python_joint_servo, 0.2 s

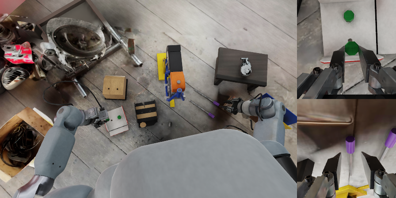R joints -83 71 63 78 149 0 68, 258 -436 57, 36 33 -87, -67 74 0, 30. L joints 65 -48 -4 -89 23 15 61, 314 221 74, 3 -35 -94, -100 -9 0, 19. Camera 102 32 1203, 24 -5 -97, -22 -98 0
right.servo_j([-1.441, 1.231, 1.095, 1.363, 2.595, 0.000, 1.193])
right.gripper.move(0.030)
left.servo_j([1.136, -0.829, -0.063, -1.551, 0.394, 0.257, 1.056])
left.gripper.move(0.019)

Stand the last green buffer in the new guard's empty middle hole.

right.gripper.move(0.031)
left.servo_j([1.141, -0.821, -0.073, -1.542, 0.386, 0.248, 1.057])
left.gripper.move(0.000)
